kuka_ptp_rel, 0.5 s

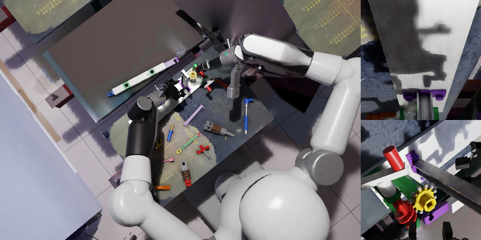R joints 107 59 -113 -90 -3 -33 42, 503 -190 124, 29 48 -83, 33 76 56, 29. L joints -101 10 129 -59 93 -5 43, 515 -82 79, 1 -70 -71, 100 2 0, 32. Camera 329 67 1302, 6 -5 -100, -63 -77 0

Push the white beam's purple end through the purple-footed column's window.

R: GRIP(28.6)
L: PTP_REL {A1 -7.04, A2 15.76, A3 -3.59, A4 -24.90, A5 -10.19, A6 -16.04, A7 -20.27}
L: GRIP(31.2)
